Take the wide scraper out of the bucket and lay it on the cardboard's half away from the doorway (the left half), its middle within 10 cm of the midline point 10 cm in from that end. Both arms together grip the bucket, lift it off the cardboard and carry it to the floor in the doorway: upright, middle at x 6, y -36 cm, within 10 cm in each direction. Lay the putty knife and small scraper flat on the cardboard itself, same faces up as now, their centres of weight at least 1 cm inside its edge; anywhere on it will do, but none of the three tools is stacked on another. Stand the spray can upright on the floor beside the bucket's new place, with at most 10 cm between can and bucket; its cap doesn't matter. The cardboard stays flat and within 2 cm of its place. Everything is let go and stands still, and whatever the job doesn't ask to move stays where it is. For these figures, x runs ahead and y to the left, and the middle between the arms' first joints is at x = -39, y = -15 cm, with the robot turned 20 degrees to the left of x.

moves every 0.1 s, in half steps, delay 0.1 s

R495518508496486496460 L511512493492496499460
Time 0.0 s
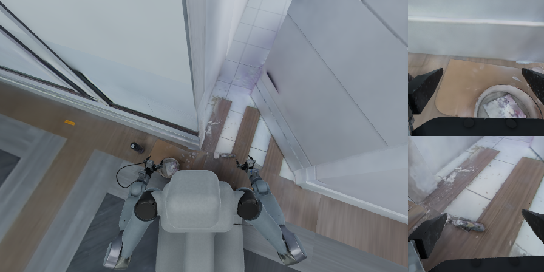C571 R570833317479558579597505522102e601739183 L410826315518554582597502477102e396745175

R489538513493472491460 L523526486486492501460
R492546517491466487466 L538528484482490498460
R492546515491466489485 L540528484480488498460
R492542515491468489495 L538526486480488498472
R495542514491468489500 L539526488480488498484
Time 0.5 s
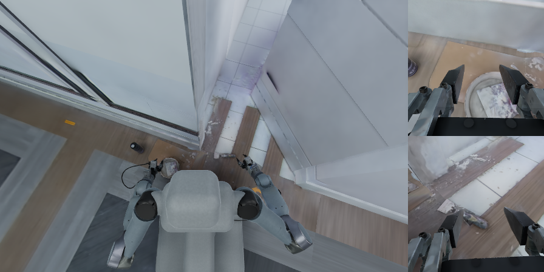C571 R567842320465565568589500546059e610740195 L415834311511566574599500486042e399748174

R491540513493466489500 L537526488480486498500
R494540516493466487500 L539524488480486498500
R492540515491466487500 L539524488480488498500e514532517
R494538518491468489500 L537522490480488496500e506532523
R494536518491468489500 L537524488480488498500
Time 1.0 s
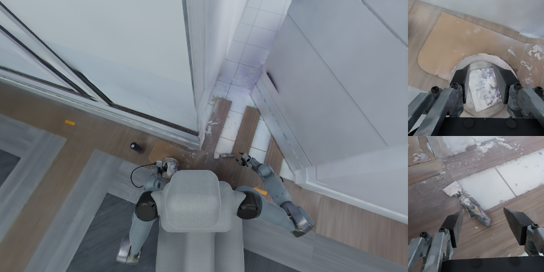C571 R565852322454573550571496571058e617743212 L422842307502580560600498499033e404756177

R496538516491468489500 L535526489480488498500
R494536518493466489500 L539526488480488498500e415510568
R494538520493466489500 L531528487480490502500
R492538519493468489500 L540532484478490500500
R492538521493468489500 L536532483478488498500e469532567
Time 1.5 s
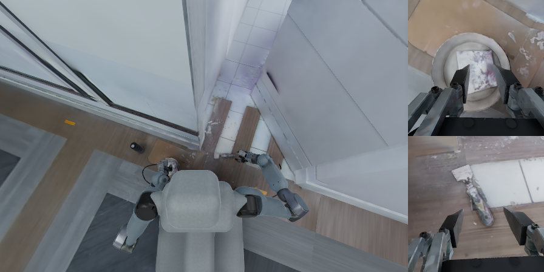C571 R563861324449581529545497589058e617751228 L430849304496590543599498513033e396762189

R492536519493470491500 L529528489480490500500e480530560
R492530519493476491500 L525526490484492500500
R494526516495480493500 L523522492488494499500
R495514510498490498500 L515514493494498499500e483506528
R499512506498492496500 L510510497494498501500e471500533
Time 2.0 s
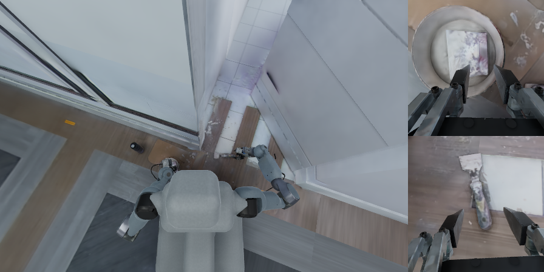C571 R562868328450586513524499597058e613758241 L436855301494595530598499522033e395769199

R500516502496490496500 L507510495494498501500
R495514508496488498500 L513510495494498499500
R497516506496490498500 L509512493494496499500e481500528
R497514506498490496500 L513512495494496499500e470498537
R498514504498490496500 L504510496
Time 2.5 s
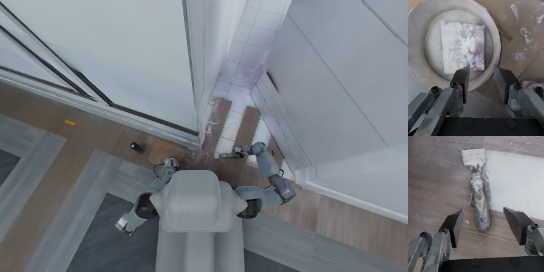C571 R561871329452587507516501599058e610761247 L439857300494597524597500525033e391770206

R498510504498494498500 L508508497496500500500
R498506502 L502506496e484496521
Le482494518
hold
hold
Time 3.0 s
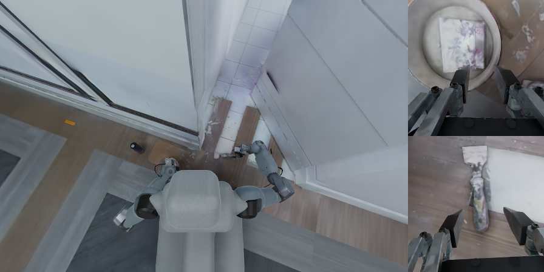C571 R561873330453588505512501599058e609762250 L439859299493597522597501525033e387769211

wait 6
R494516499 L495518514
R488532499 L491536527
R484540498 L487548531e485506551
R486542501 L489554527500498502500e478502556
R486542501 L488558521
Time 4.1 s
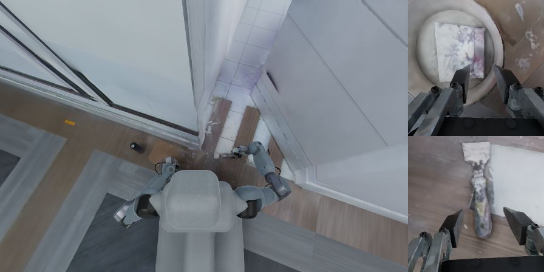C571 R559878329453588504511502599058e606764251 L439865303494597522597500526033e386770216

R484542498 L497562512
R486538499 L500558504
R488534499 L500554498e495504528
R496518502 L500536498e487496529
R500506502 L496520500
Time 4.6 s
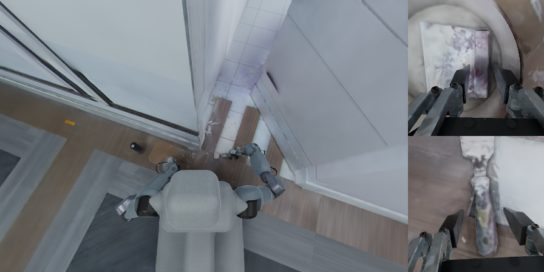C571 R555889329453588504512502599058e600769254 L437879306492597522596502527033e386772224

R502500502500500500460 L502506502500500500467
R502500502500500500460 L504502500500500498467
R500500500500500500460 L502502498500500498478
R500500500500500500471 L504502498500500498480
R500500500500500500470 L502502496500500500480
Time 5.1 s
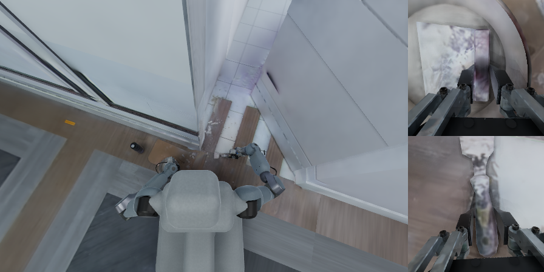C571 R555889329454588504512502599030e600769254 L437881307492597522596502526021e385772226

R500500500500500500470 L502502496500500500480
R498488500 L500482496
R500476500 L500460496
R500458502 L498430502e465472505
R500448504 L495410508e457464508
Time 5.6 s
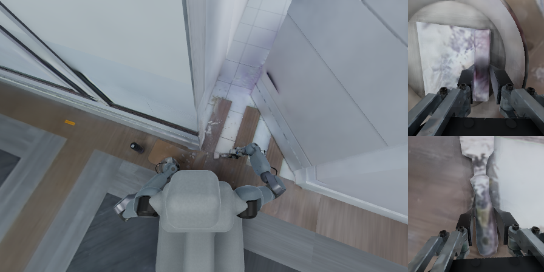C571 R555887329454589504512502599030e601769253 L437878305492597521596502527021e384771225

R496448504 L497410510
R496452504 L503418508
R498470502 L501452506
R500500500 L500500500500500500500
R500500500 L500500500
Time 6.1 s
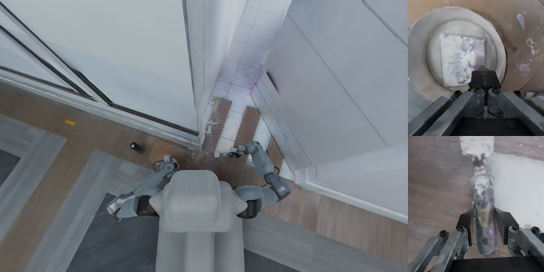C571 R555877329454589504512502599030e606765251 L435861306492597522596502527000e377764226

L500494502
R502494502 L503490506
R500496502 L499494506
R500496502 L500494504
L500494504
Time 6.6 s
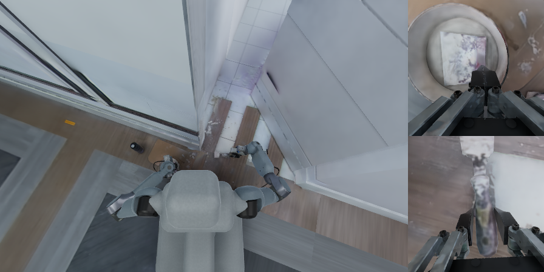C571 R555877329454588504512502599030e606765250 L435861305492598521596502527000e377765226

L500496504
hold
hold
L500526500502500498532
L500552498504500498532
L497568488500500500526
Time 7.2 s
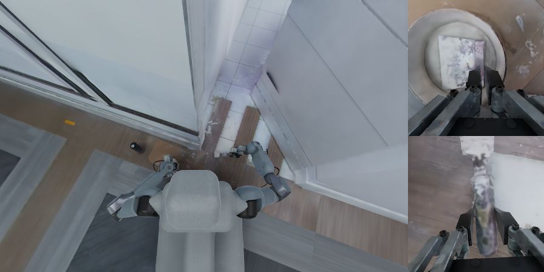C571 R555877329454588504512502599030e606765250 L435863307493597523596501527015e377765226

L502562484498500500508
L499550492
L500530496e499502514
L500524498e498500516
L500524498
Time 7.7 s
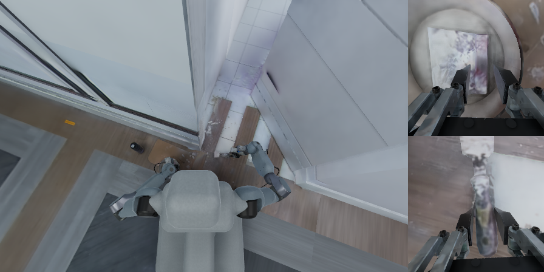C571 R555877329454588504512502599030e606765250 L435874305493597523596501527032e379767226

L498526496
L502522496
L502520500
L502518500
L502516498
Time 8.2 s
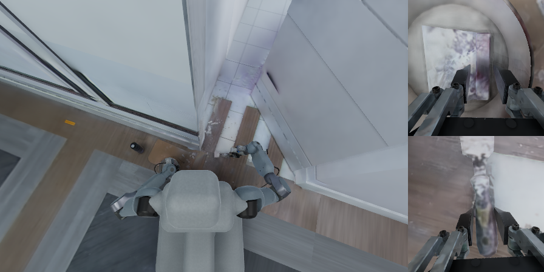C571 R555877329454588504512502599030e606765250 L435879305493597523596501527032e380768227

L502514498
L502512498
L502508498
L502506498
L502504498
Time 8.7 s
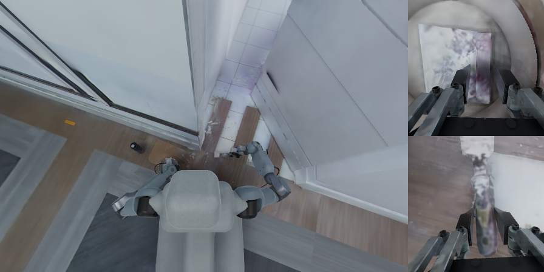C571 R555877329454588504512502599030e606765250 L435881305493597523596501527032e381769228

L502504498
L502504496
L502504496
L502504496
L502504496
L502504496
L502504496
L502504496
L502504496
L502504496
L502504496498500500468
L502504496498500500468
L501504494498500500478
L501504494498500500480
L501504494500500500480
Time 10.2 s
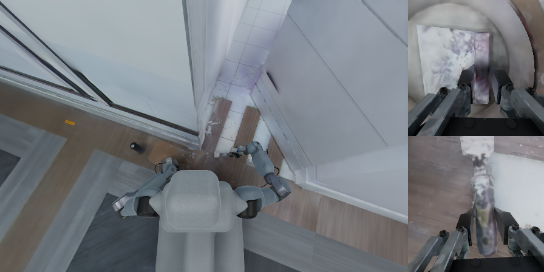C571 R555877329454588504512502599030e606765250 L435881306493597523596501527021e381769228

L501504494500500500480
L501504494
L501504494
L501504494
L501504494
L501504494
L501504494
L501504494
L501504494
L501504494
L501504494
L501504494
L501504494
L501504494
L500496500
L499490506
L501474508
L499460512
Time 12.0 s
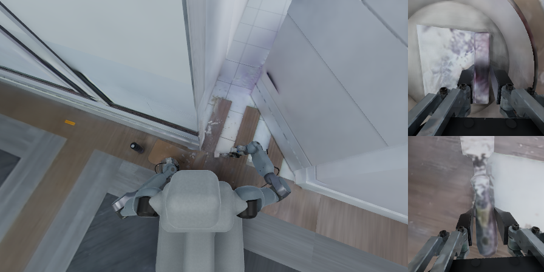C571 R555877329454588504512502599030e606765250 L436880305493597522596501527021e381769228

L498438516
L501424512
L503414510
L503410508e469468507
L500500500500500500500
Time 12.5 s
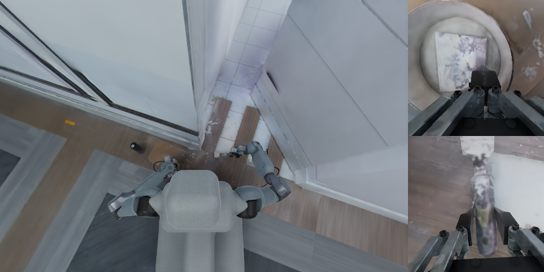C571 R555877329454588504512502599030e606765250 L435867306492597522596502527000e377765228

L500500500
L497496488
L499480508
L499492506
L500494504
